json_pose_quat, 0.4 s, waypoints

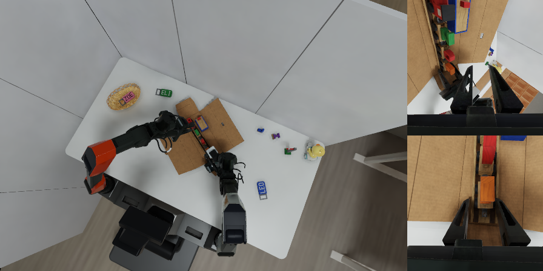R 355 -104 23, 38 62 -69, 85 -53 -1, 38. L 411 15 158, 50 -56 -65, 66 -24 71, 23. Camera 224 -130 1103, 19 8 -98, 41 -91 0
{"right": {"position": [0.355, -0.104, 0.023], "rotation": [0.197, -0.805, -0.443, -0.343], "gripper": 0.038}, "left": {"position": [0.411, 0.015, 0.158], "rotation": [0.407, 0.784, 0.461, 0.083], "gripper": 0.023}}

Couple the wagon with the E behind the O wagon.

{"right": {"position": [0.356, -0.105, 0.035], "rotation": [0.193, -0.807, -0.441, -0.342], "gripper": 0.039}, "left": {"position": [0.411, 0.015, 0.160], "rotation": [0.409, 0.785, 0.459, 0.082], "gripper": 0.024}}
